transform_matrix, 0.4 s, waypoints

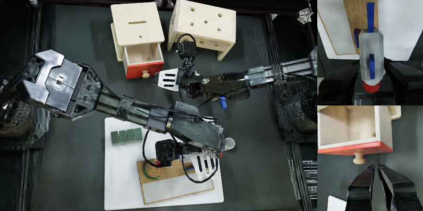R 116 41 67, 51 42 -75, 14 -90 -41, 3. L -141 -46 124, 2 -13 -99, 100 9 1, 33. Camera -252 200 863, 32 -18 -93, -6 -98 17
right matrix: 0.849 0.137 0.510 0.116 -0.107 -0.901 0.420 0.041 0.517 -0.411 -0.751 0.067; gripper: 0.003
left matrix: -0.090 0.996 0.021 -0.141 0.987 0.092 -0.133 -0.046 -0.134 0.009 -0.991 0.124; gripper: 0.033

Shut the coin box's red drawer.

right matrix: 0.849 0.137 0.511 0.116 -0.107 -0.902 0.419 0.041 0.518 -0.410 -0.751 0.067; gripper: 0.002
left matrix: -0.136 0.991 0.022 -0.147 0.990 0.136 -0.039 -0.061 -0.041 0.017 -0.999 0.104; gripper: 0.021
